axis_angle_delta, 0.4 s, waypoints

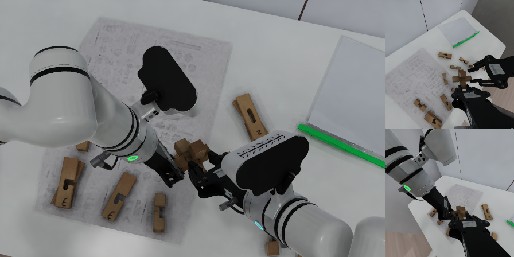R 327 9 208, 35 59 -72, 68 -69 -24, 29. L 315 58 184, 6 -27 -96, -68 -72 16, 19. Camera 157 -17 949, 28 7 -96, 26 -97 0

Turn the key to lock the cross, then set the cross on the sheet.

right position: 2.3 1.9 -1.6; rotation: -0.92 -0.03 -0.40 0.8; gripper: 3.0
left position: 0.0 0.0 0.0; gripper: 0.0
